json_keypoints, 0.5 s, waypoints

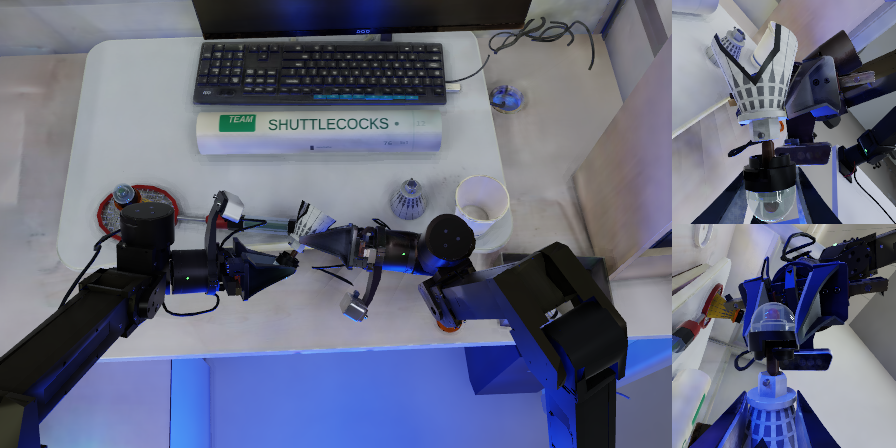R 352 29 162, 13 99 11, -47 -4 88, 32. L 318 67 147, 11 -96 -26, -64 -27 72, 33. Camera 14 5 909, 43 -2 -90, -5 -100 -1
{"right": {"points": [336.3, -88.8, 148.7, 363.9, 30.4, 138.8, 339.7, 28.6, 184.6]}, "left": {"points": [303.9, 181.9, 179.0, 300.7, 59.7, 166.3, 334.3, 74.1, 128.5]}}

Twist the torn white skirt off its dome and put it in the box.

{"right": {"points": [353.2, -115.1, 163.2, 374.5, 3.4, 167.2, 365.2, 2.7, 185.0]}, "left": {"points": [291.2, 184.9, 172.5, 305.8, 69.4, 141.5, 321.8, 75.9, 131.4]}}
